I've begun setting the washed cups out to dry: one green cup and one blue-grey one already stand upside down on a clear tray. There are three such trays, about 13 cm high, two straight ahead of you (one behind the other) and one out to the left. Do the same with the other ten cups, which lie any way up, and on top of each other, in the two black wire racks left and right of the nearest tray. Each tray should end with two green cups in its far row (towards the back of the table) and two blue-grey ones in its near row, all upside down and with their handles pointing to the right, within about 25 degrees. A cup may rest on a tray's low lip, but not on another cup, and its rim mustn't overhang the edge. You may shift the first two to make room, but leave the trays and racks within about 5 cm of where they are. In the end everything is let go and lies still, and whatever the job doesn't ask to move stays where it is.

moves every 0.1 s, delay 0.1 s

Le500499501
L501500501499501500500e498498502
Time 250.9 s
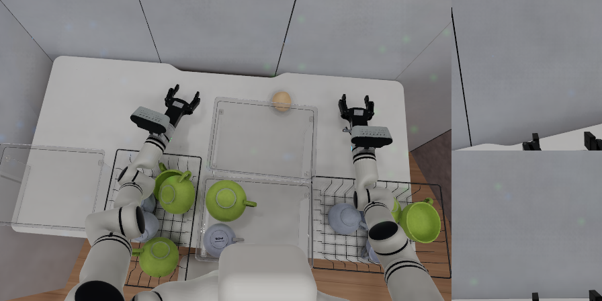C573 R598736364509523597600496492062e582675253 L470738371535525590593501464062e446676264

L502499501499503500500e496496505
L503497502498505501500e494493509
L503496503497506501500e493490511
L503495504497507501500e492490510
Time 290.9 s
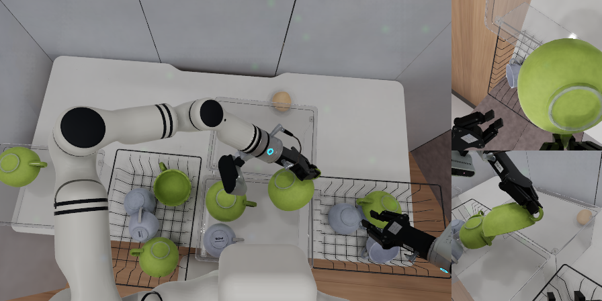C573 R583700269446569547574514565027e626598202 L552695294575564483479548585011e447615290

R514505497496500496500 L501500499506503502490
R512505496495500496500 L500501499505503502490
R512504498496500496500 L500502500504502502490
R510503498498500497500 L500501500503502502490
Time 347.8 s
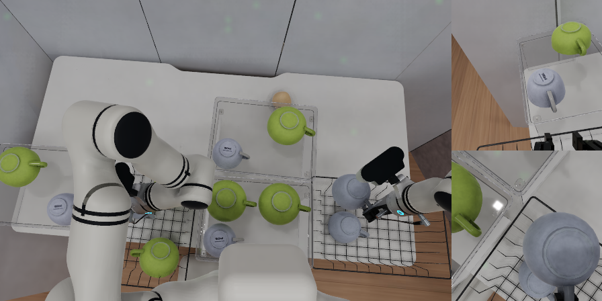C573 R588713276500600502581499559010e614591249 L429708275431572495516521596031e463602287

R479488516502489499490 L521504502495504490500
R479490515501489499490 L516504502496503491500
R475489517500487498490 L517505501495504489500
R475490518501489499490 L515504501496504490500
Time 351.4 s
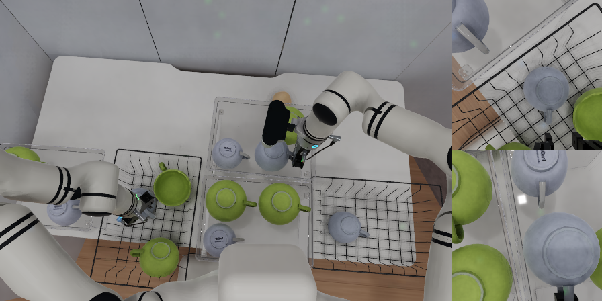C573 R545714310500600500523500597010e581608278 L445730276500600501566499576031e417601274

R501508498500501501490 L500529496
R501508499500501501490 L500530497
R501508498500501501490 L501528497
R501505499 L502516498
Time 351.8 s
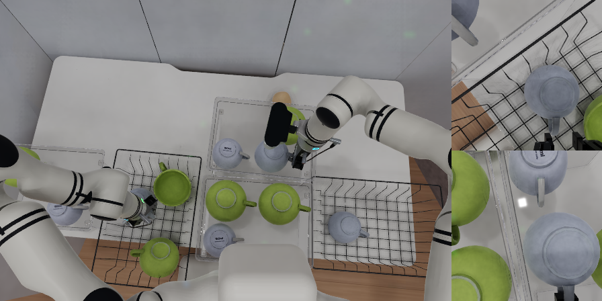C573 R545718309498600501525500597010e582610278 L445741276499600502565499576031e416614278

R500504498 L501513498
R500504499 L501514500
R500505499 L501514498
R500504499 L501511499
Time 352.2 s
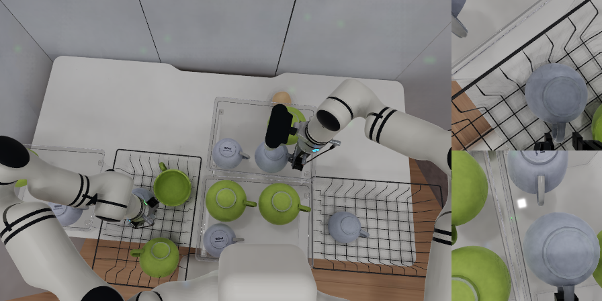C573 R545719309497600501525500597010e583611278 L445747276499600502565499576031e416620279

R500503499 L501509499
R500502499 L502506499
R500503499 L502505499
R500504499 L501506500
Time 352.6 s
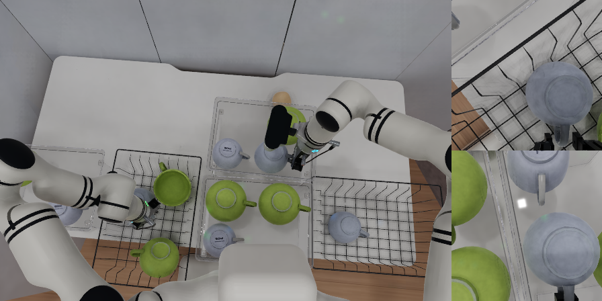C573 R545720309497600501525500597010e583611278 L445751276499600501565499576031e416624279

R500504499 L501508500
R500503500 L501507500
R500502500 L502504499500500500469
L502501499500500500469
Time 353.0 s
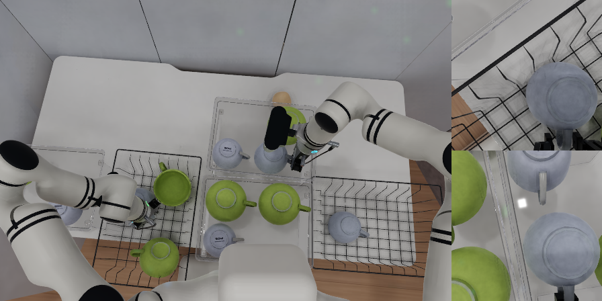C573 R545721309497600501525500597010e582612279 L445753276499600501565499576025e416626279

L502500499500500500481
L501500499500500499490
L501500500500501499490
L501500500500500500490
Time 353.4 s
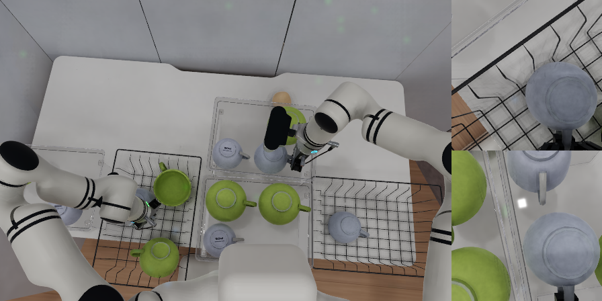C573 R545722309497600501525500597010e582612279 L445753276499600502565499576010e416626279

hold
hold
hold
hold
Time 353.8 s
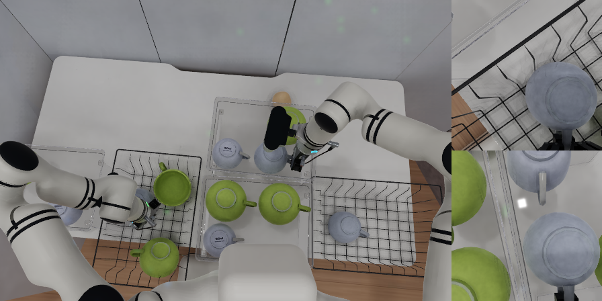C573 R545722309497600501525500597010e582612279 L445753276499600502565499576010e416625279

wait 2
R501500500500500500514 L501486500
R501500500500500500513 L501471500
R500500500500500500511 L499464504
L498463506
L498463506501499501490
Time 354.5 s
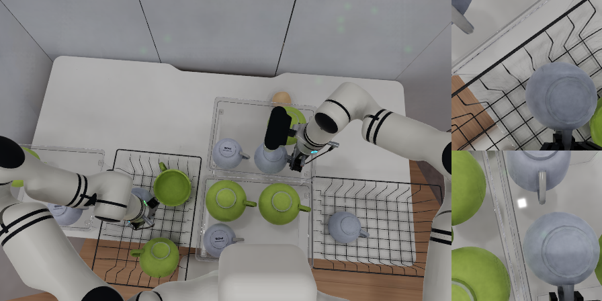C573 R545722309497600501525500597023e582612279 L446740275500600501565500576010e416615278

L499477505
R500482500 L501473516501493504490
R500465500 L503460525500487507490
R506460497501500503509 L501454538501486505490
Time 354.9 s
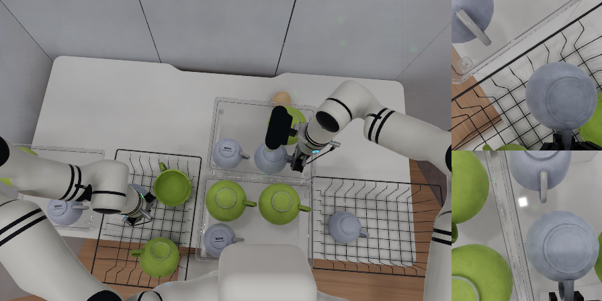C573 R545716309498600500525501597023e585609277 L446728279494600499557504582010e419603276

R515464491502501504509 L494455540501485503490
R525483485503502505506 L483465534500486499490
R528499483504502507500 L477475526498489495490
R532508480503503507500 L470481519497489495490
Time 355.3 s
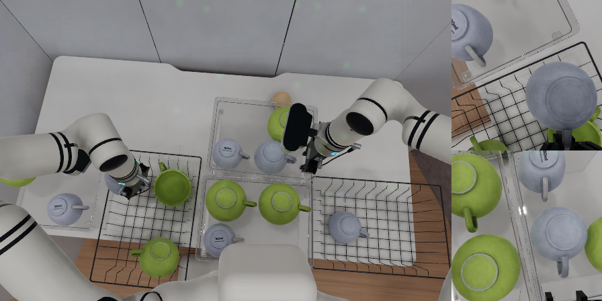C573 R551708304491600503525499597032e594601271 L443714291495600497546505589010e419593271

R520505489501502504500 L481489511499492497490
R520505489501502504500 L479491508498494495490
R522506485503502506500 L472489507496497491490
R531509478503503506500 L461488510496493491490
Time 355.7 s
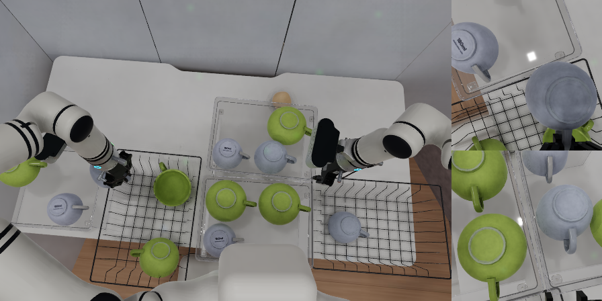C573 R559711298483598506527498596032e606600264 L435709296504600492541506591010e413593266

R520505487502502504500 L475493504497494495490
R520506487501503504500 L476494501498495496490
R522507485502502506500 L471490499497498493490
R530510478501504506500 L460489499497495494490
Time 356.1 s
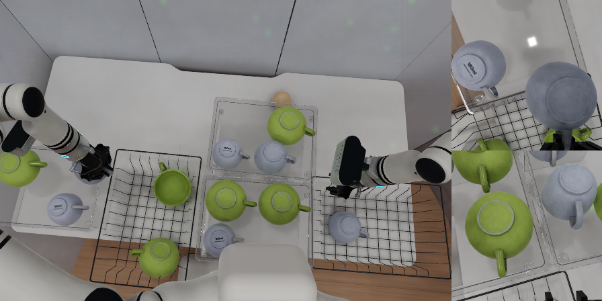C573 R568714292476597510528497596032e616601254 L425705298514598488538506592010e409595262

R520506487501503504500 L475494499498496496490
R520506486501503504500 L478496495499497498490
R522507484503502506500 L473494491
R532511476501505507500 L462492488500496500490
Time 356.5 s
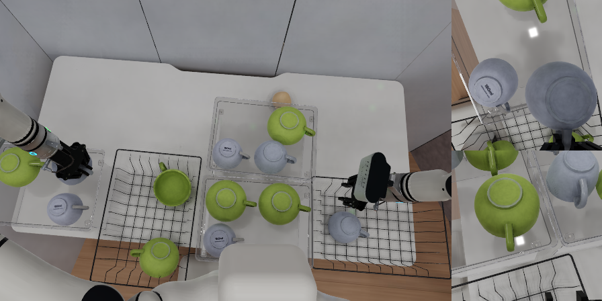C573 R576717286469594513529496596032e624602244 L414702297520597486536506593010e406598261

R521507484499505504500 L475495492500496500490
R523509483499506503500 L476497489501497502490
R523508483502502506500 L473497485502498504490
R532513475500504507500 L464496481502496506490
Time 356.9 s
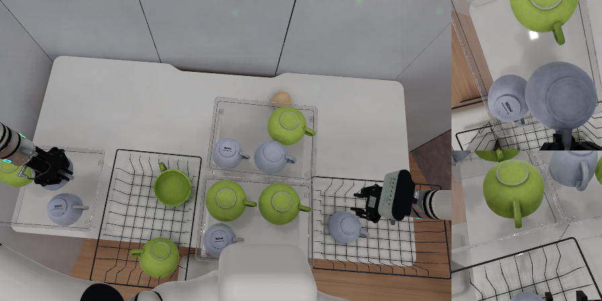C573 R584719280462591517531495595032e629606233 L403700293520597488533505594010e404597257

R521509481498504504500 L477497488501497503490
R518509481498505504500 L478499487502497504490
R521508483502502507500 L473501483504497507490
R529513475501504507500 L465501477504496509490
